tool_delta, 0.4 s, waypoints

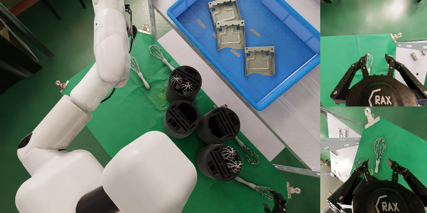R 488 1012 -211, 17 94 31, -29 35 -89, 66. L -162 968 534, -2 97 23, 80 -12 59, 66. Camera 1109, 0 98 20, 100 0 0

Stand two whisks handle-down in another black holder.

R520498512490508508501 L427571544481488488501
